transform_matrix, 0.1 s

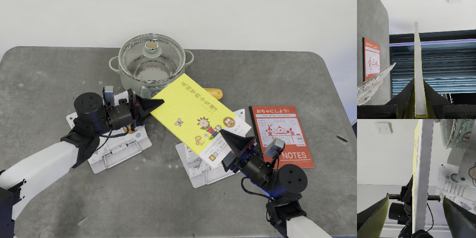R 307 -134 246, 68 73 7, 3 7 -100, 63. L 404 22 259, 45 -89 -6, -2 -8 100, 6. Camera -8 5 847, 53 -5 -85, 0 -100 5
right matrix: 0.728 0.026 0.685 0.307 -0.685 0.071 0.725 -0.134 -0.030 -0.997 0.070 0.246; gripper: 0.063
left matrix: 0.892 -0.023 0.452 0.404 0.449 -0.082 -0.890 0.022 0.058 0.996 -0.063 0.259; gripper: 0.006

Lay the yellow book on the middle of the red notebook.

right matrix: 0.724 0.044 0.688 0.308 -0.690 0.071 0.721 -0.134 -0.017 -0.997 0.081 0.247; gripper: 0.062
left matrix: 0.891 -0.045 0.452 0.403 0.448 -0.075 -0.891 0.023 0.074 0.996 -0.047 0.266; gripper: 0.000
